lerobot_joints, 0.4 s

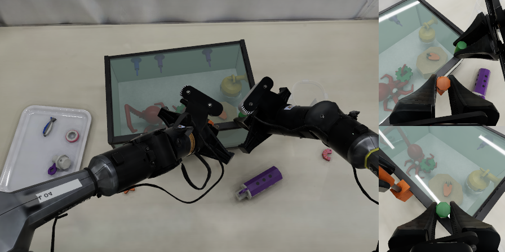R joints 17 88 -46 54 27 -79, 324 -110 162, 41 53 -75, 79 -62 0, 18. L joints -53 94 -61 26 22 -36, 288 -32 195, 51 -41 -75, -62 -78 0, 16. Camera 3 4 852, 40 1 -92, -2 -100 -1
{"right_j1.pos": 16.8, "right_j2.pos": 87.7, "right_j3.pos": -46.0, "right_j4.pos": 54.2, "right_j5.pos": 26.7, "right_j6.pos": -78.7, "right_grip.pos": 18, "left_j1.pos": -53.4, "left_j2.pos": 94.4, "left_j3.pos": -61.0, "left_j4.pos": 26.0, "left_j5.pos": 21.9, "left_j6.pos": -36.1, "left_grip.pos": 17}

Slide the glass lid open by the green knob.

{"right_j1.pos": 16.8, "right_j2.pos": 87.7, "right_j3.pos": -46.0, "right_j4.pos": 54.2, "right_j5.pos": 26.7, "right_j6.pos": -78.7, "right_grip.pos": 0, "left_j1.pos": -53.7, "left_j2.pos": 92.6, "left_j3.pos": -63.1, "left_j4.pos": 23.6, "left_j5.pos": 25.0, "left_j6.pos": -33.5, "left_grip.pos": 0}
